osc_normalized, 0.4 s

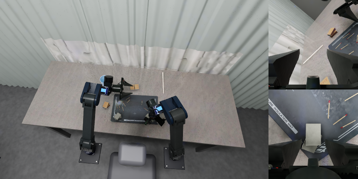R 273 -119 38, 12 9 -99, 79 -61 4, 54. L 432 37 178, 7 -98 -17, -64 8 -77, 57. Camera -100 -21 1161, 48 3 -88, 6 -100 0

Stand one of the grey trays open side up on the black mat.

[-0.001, 0.000, -0.014, -0.005, -0.003, 0.001, -0.04, 0.000, 0.000, 0.000, 0.000, 0.000, 0.000, -0.36]
